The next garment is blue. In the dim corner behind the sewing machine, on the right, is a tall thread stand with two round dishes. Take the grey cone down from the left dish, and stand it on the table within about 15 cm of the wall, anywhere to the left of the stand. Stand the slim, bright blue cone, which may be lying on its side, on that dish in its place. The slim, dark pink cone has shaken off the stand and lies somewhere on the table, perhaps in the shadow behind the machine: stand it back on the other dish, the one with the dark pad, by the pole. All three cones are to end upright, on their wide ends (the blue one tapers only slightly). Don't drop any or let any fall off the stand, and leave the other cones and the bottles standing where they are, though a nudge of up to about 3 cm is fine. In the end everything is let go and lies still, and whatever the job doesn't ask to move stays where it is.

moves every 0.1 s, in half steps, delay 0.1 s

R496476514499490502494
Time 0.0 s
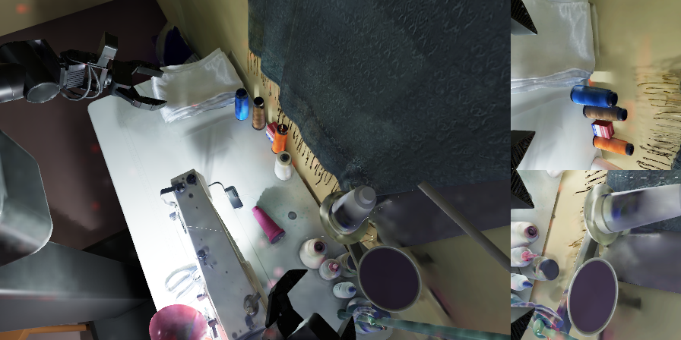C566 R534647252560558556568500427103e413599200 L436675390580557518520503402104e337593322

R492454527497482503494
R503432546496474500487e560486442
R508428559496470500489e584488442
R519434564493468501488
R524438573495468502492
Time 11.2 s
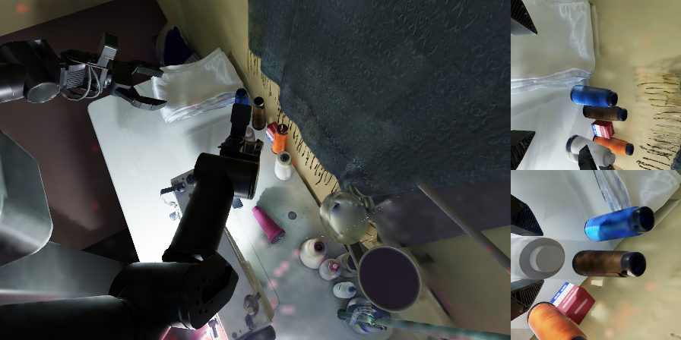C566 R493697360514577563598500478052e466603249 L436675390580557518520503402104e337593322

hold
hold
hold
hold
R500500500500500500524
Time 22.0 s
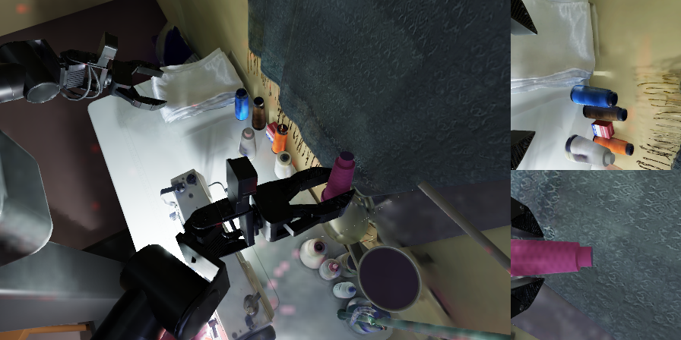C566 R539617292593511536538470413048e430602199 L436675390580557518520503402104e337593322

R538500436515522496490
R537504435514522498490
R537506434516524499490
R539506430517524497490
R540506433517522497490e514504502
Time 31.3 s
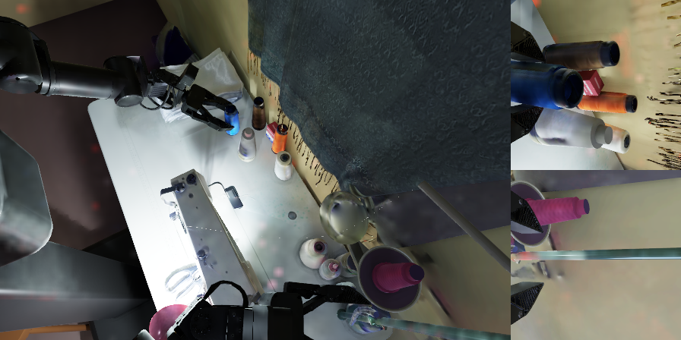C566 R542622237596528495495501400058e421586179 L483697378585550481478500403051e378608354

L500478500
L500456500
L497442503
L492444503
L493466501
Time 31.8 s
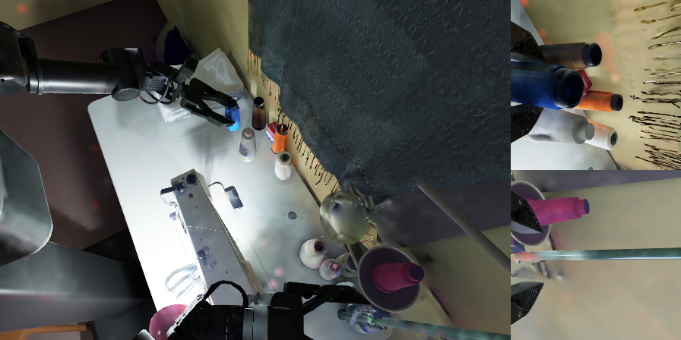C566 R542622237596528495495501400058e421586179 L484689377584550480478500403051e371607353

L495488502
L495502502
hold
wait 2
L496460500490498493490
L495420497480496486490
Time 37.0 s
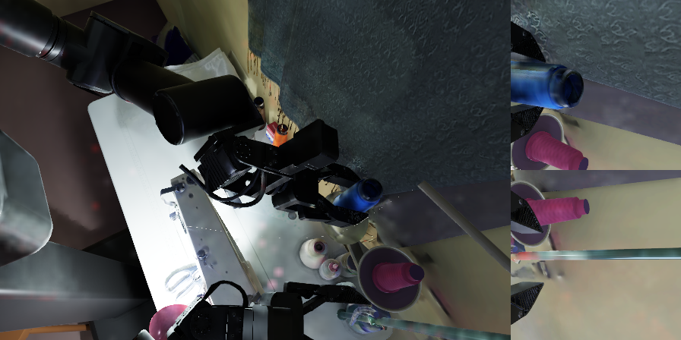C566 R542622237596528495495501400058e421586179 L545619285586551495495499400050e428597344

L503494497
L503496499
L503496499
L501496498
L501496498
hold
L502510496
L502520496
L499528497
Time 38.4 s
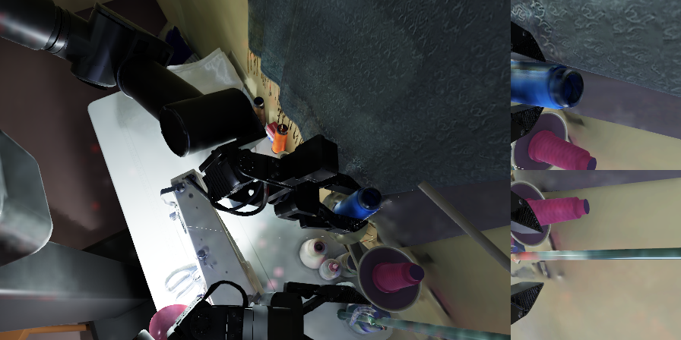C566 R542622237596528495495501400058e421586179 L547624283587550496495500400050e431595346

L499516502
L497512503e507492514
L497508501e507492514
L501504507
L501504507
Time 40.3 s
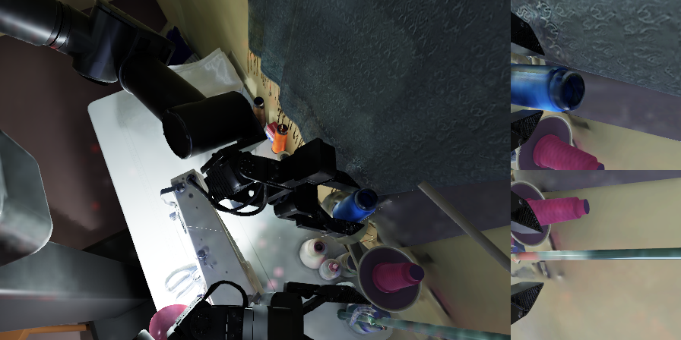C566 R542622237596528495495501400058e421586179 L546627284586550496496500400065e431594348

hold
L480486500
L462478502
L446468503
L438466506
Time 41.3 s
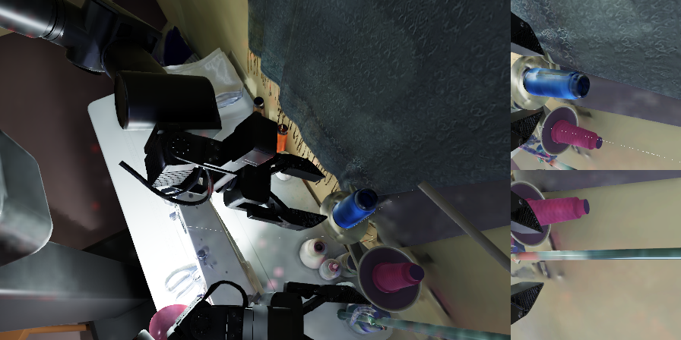C566 R542622237596528495495501400058e421586179 L526612285586551496496500400065e425596355

L495488502
L500500504
L500500504
hold
hold
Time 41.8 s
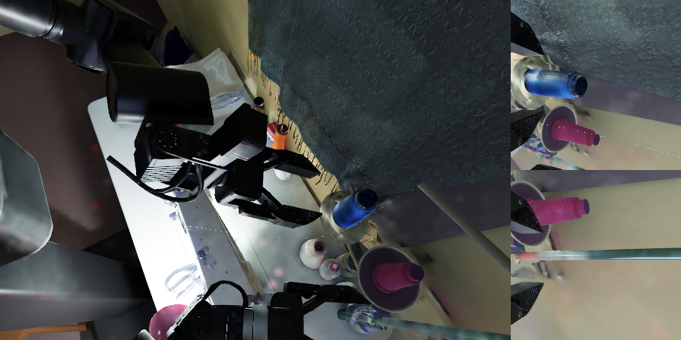C566 R542622237596528495495501400058e421586179 L525610285586550496495500400065e425596356

hold
hold
hold
hold
hold
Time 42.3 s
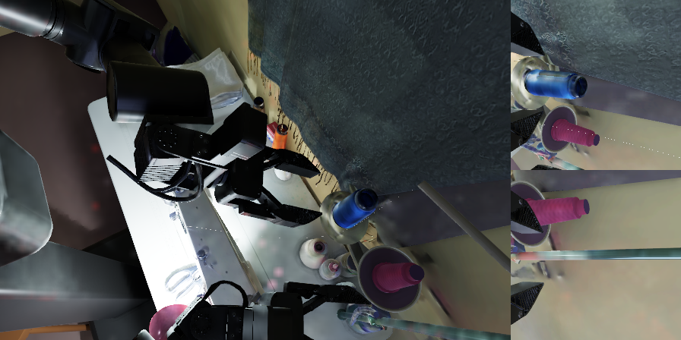C566 R542622237596528495495501400058e421586179 L525610285586550496495500400065e425596356

hold
hold
hold
hold
hold
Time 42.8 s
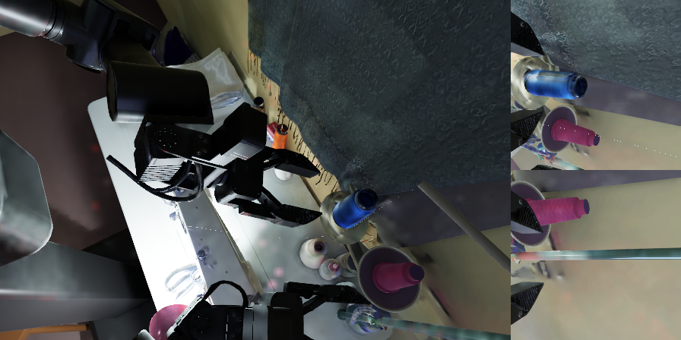C566 R542622237596528495495501400058e421586179 L525610285586550496495500400065e425596356

hold
hold
hold
hold
hold
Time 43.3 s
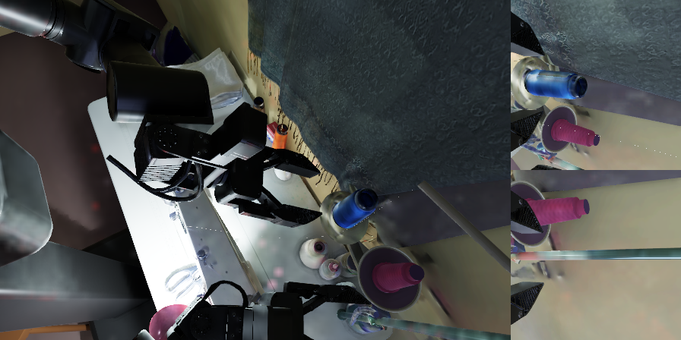C566 R542622237596528495495501400058e421586179 L525610285586550496495500400065e425596356

done
